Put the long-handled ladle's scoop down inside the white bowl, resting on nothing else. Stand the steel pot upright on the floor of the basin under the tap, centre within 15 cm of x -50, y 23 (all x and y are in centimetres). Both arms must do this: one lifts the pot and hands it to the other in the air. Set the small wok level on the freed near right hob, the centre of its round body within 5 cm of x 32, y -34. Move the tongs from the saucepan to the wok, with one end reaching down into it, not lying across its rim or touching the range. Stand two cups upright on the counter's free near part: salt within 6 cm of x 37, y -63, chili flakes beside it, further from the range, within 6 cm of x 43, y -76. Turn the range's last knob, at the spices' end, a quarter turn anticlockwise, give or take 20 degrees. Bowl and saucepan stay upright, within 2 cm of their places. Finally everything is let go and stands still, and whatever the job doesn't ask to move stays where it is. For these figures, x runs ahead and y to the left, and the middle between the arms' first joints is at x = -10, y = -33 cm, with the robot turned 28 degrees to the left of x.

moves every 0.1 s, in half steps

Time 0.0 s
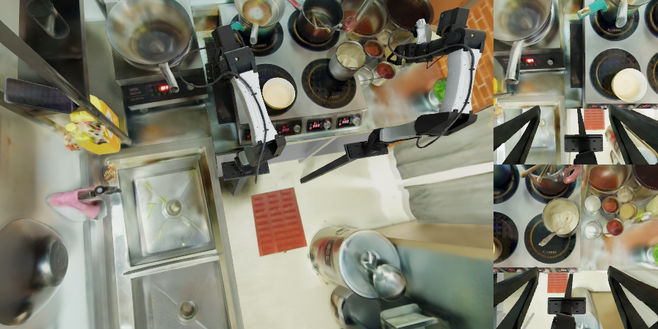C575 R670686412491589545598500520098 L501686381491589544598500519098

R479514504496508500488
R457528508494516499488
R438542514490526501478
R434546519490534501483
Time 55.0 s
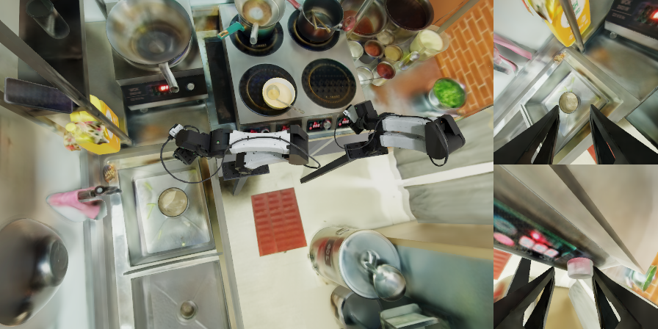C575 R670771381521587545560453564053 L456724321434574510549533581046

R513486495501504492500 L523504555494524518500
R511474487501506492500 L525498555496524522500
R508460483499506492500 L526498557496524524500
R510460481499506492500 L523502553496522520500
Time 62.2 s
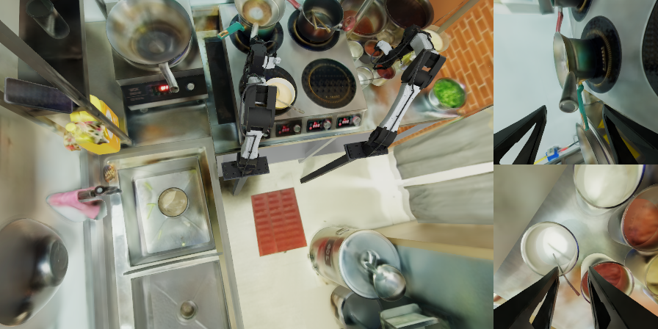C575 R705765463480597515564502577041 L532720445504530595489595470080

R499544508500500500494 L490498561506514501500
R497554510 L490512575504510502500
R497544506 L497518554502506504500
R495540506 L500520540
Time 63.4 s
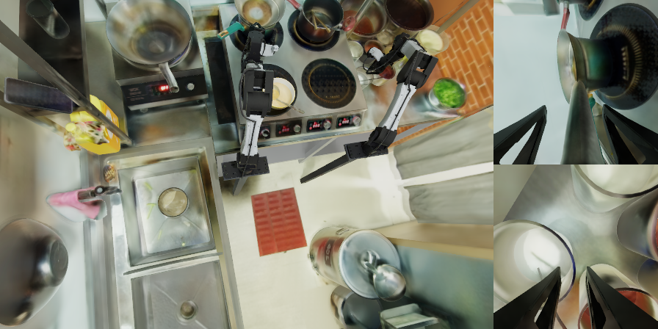C575 R705780466480597515563501578037 L532721462509526596489596475071

R487530505 L492514499495500506460
R488524503 L492514499496500504460
R488520501 L492512499496500504460
R490514501 L494506499498500504468
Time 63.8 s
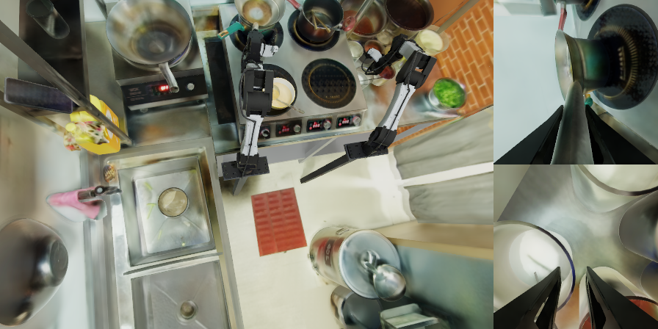C575 R704782466480597515563501578037 L532723462509528596489596473031

R490510501 L498504500500500504470
R490510499498502502463 L496504500500500504470
R490512499498502502463 L498504500500500504470
R490510499498502502486 L498504500
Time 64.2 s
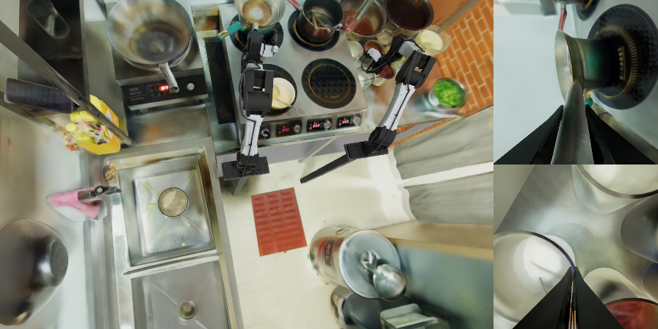C575 R703782466479597515564502577003 L532723462509528596489596473031

R498512500 L498504500
R498512500
R498512500
R498512500
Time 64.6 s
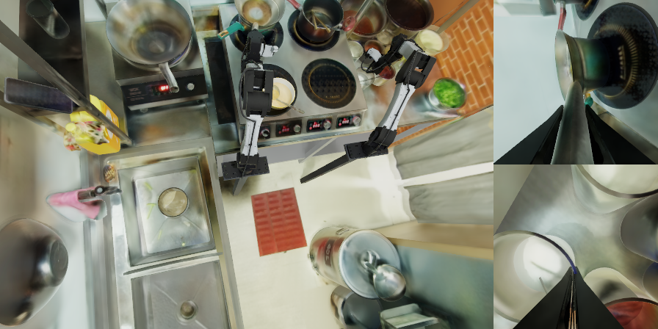C575 R703782466479597515564502577003 L532723462509528596488596473031

R498510500
R498510500 L498484498
R498510500 L498464496
R498510500 L498442496
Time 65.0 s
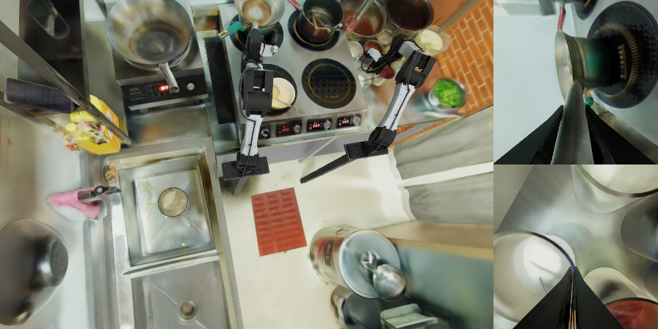C575 R703782466479597515564502577003 L532722463509528595486595473031

R498510500 L501422492
R498510500 L499424490
R498492502 L499408488
R498474500 L499390486507498495490
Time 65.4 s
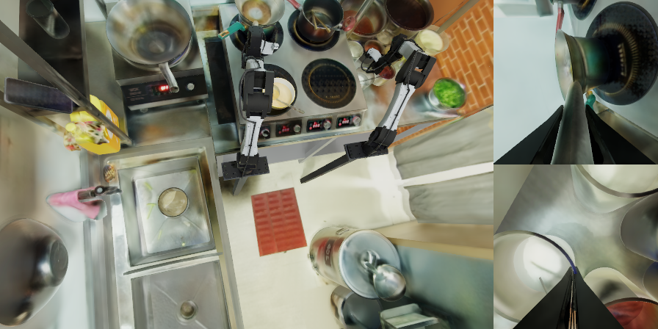C575 R703782466479597515564502577003 L532719463509533594484594468031

R498460500 L499378486509498493490
R498444502 L499368486511498493490
R498444502 L499376490515498491490
R498446504 L501384492521498492490
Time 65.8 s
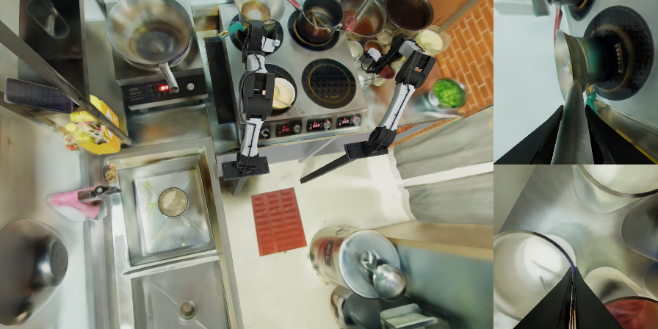C575 R703782465479597514564503577003 L532716461508539592483591462031

R499450506 L503390494523498490490
R501448506 L502392496525498490490
R501450506 L502392496525498490490
R501450508 L502392496525498490490
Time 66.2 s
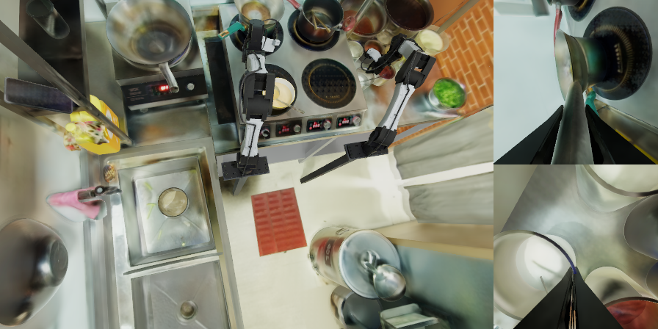C575 R702782465479597512564504577003 L532716461508540591484591461031

R503450510506500501498 L502394498525500492490
R505452515508500501498 L502398500527500493490
R505458515510500499498 L501402506529500495490
R503470512508500501498 L503410510529500495490
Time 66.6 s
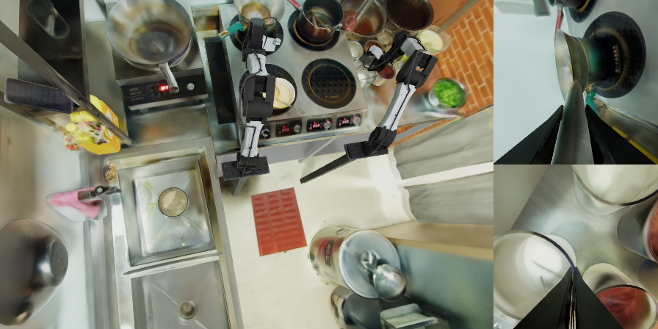C575 R703776466480597514564502577003 L532713459508542591486590460031

R501490506 L503416514530500497490
R500508500 L502426516528502499490
R498516496 L502436518526502499490
R496514496 L502444518524500500490
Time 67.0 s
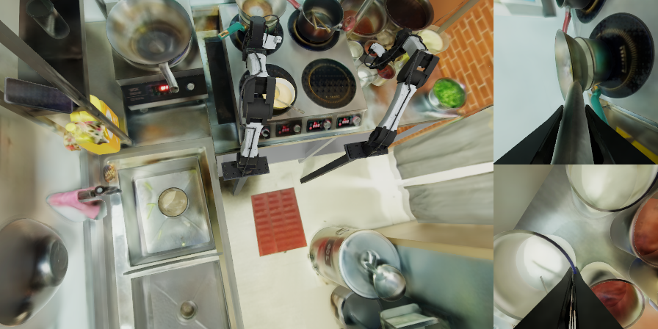C575 R703774467481597516564500577003 L532709459509538592487592463031

R496514498 L500452516520500500490
R496514498 L499462514518500500490
R498514496 L499470510514500499490
R498514496 L499478508512500501490
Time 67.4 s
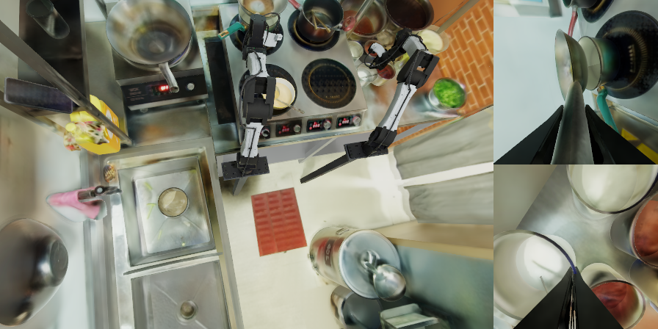C575 R703774467480597516564501577003 L532706460509534593487593467031

R498514496 L499480508510500501490
R498514496 L497480508510500501490
R498514496 L497480508510500501490
R498514496 L499480508510500501490
R498514496 L499480508510500501490
R499512494 L497480508510500501490
R498506496 L499480508510500501490
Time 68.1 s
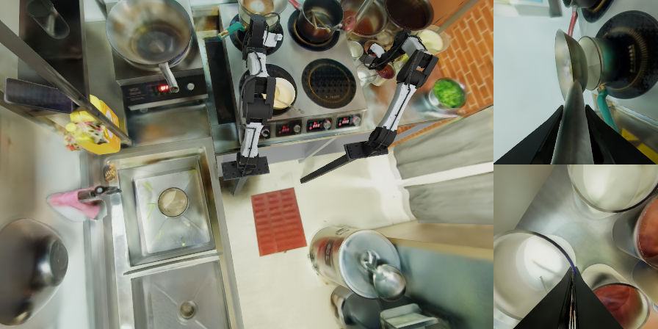C575 R703775467479597515564502577003 L532706460509534593487593467031

L499480508510500501490
L499480508510500501490
L499480506510500501490
L499482506510500499490
L499482506510500499490
L499482506510500499490
L499482506510500499490
L499482506510500499490
L499482506510500499490
L499482506510500499490
L499482506510500499490
L501482506510500499490
R511500471500506500498 L511478493510500499490
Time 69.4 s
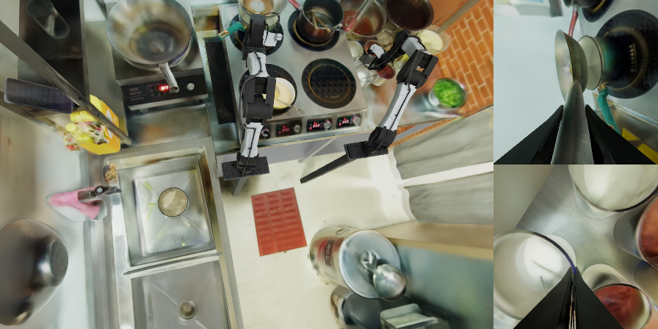C575 R702776466479597515564502577003 L532705460509534594487594467031

R520500444500514500498 L522476480508500499490
R519490450502512498498 L522476480508500499490
R534460463511516495498 L525472474508500499490
R543446476519518490498 L531468471510500499490
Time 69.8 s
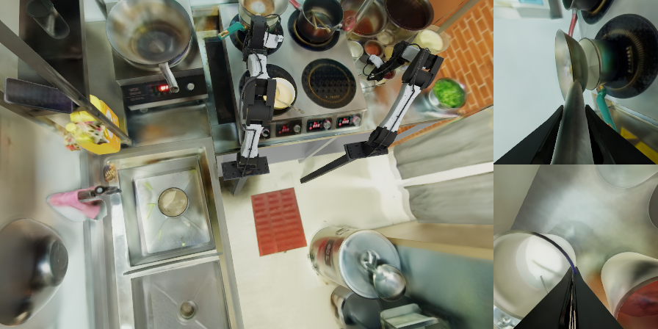C575 R704781453477597510568509573003 L533705458510534593487593467031

R542450460517522490498 L535470467508500499490
R542456446513522491498 L538472462506500499490
R546464446513524491498 L538472462506500497490
R548468447513524491498 L536478457
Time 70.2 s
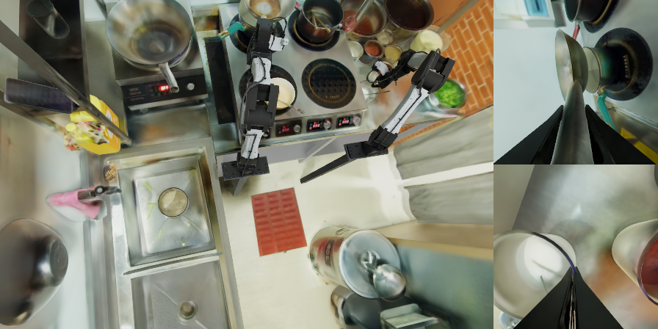C575 R708779440479597513576508565003 L539701452512533594486594469031

R548468447513524491498 L537482455502498496490
R546468444511522489498 L535486455
R546470444511522489498 L534490457500498498490
R541488454511520489498 L539492450
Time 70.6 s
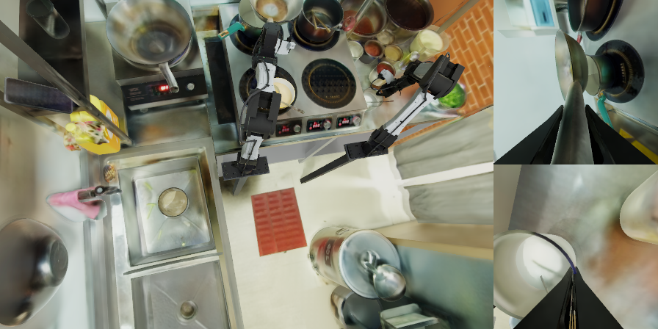C575 R712778427481597516583507556003 L545698446514532594486594470031

R538508464509516489498 L542492442496498498490
R530516485509510491498 L547494436
R524512502509506491498 L549494435494498497490
R519510514509504491498 L547496436
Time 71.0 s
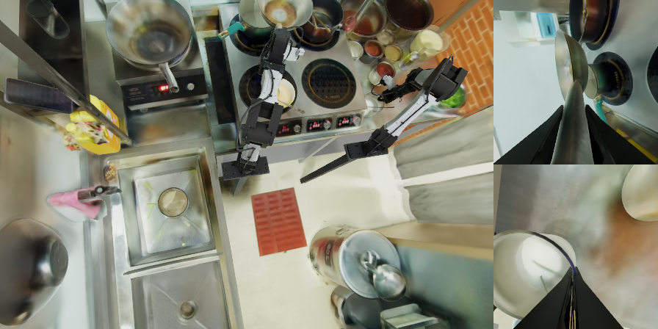C575 R715781423483597520586504551003 L553695437517532593486594470031

R515514514505502492498 L544500438494498497490
R510514505 L542506440494496499490
R506512501 L540512442494494499490
R506512501 L542516442492494499490
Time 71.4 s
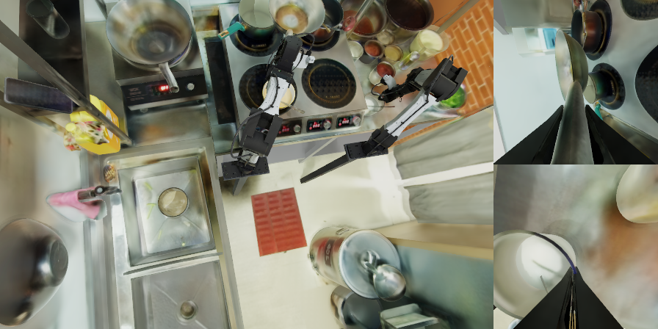C575 R716781423484596521586503551003 L563692427521532592486594470031

R506512501 L542518442492494499490
R506512501500502496540 L542520444492494499490
R506512501500502496540 L542520444494492501490
R504512498498502496531 L541522448494492501490
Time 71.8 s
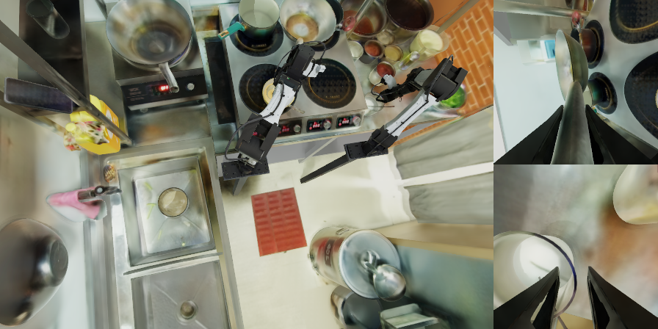C575 R717782424485596523586501551043 L573692418525534591486594469031

R501512494496502498507 L539526450494490501490
R501498490 L539528452494490501490
R503480488 L537532451494488501490
R505468486 L537534453494488501490
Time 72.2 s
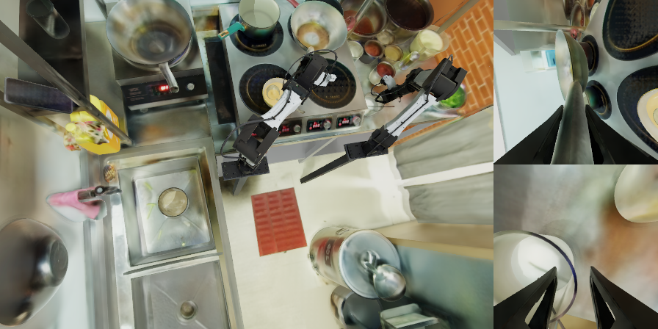C575 R716782424485596522586502550047 L583693409528535589486593467031

R507456487 L537536455494488501490
R511442489 L536538459494488503490
R513434491 L536540461494486503490
R519414490 L536546465493486505490
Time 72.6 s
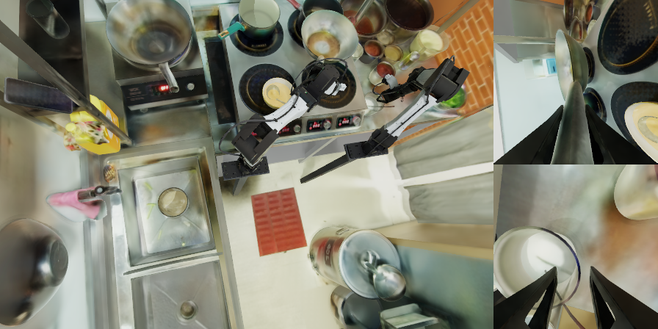C575 R716778422484597520587504549047 L593694401532536588487593467031

R523400490502502496500 L537554470493486507490
R521414494 L520554484495484510490
R530432523505516494500 L523558486495484510490
R532454541502530496500 L528558485495484510490
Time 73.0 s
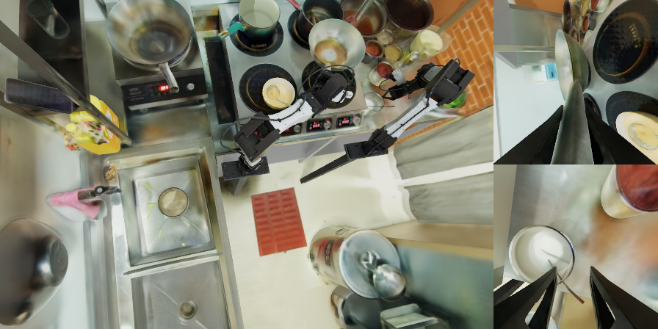C575 R720769423486597522589502545047 L600697395534537586487593465031

R540466558500544496500 L538558478495484510490
R544476567498550498500 L547558473495486508490
R538490566496554500500 L549554473497486506490
R536494562496556502500 L547544477499486506490
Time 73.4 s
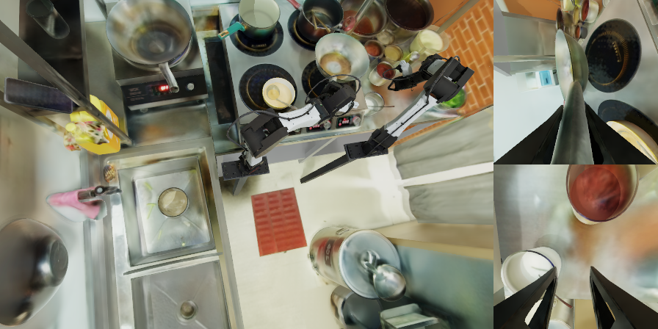C575 R726766433493596526597501524047 L610704388536542583484591461031

R538490560496558500500 L538540484504482504490
R542488565496558500500 L531540491504480504490
R542486567498558498500 L521548496506480505490
R538488562498556498500 L512552501508480505490
